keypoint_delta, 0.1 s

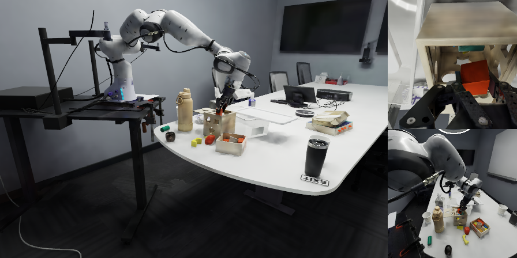R 156 336 1321, -29 91 30, -73 0 -68, 42. Camera 490, 0 32 95, 100 0 0

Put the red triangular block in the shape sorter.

R502501500473500473531501527
